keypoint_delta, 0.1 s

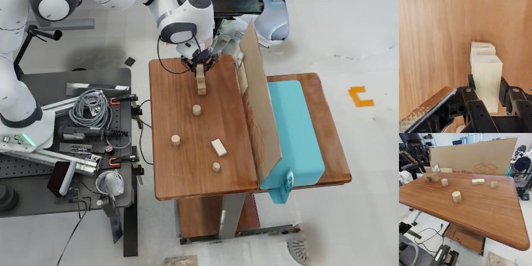R 1 1156 944, 0 100 1, 100 -1 8, 30. Camera 1226, 0 86 51, 100 0 0

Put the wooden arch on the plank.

R504502495529500497468500494
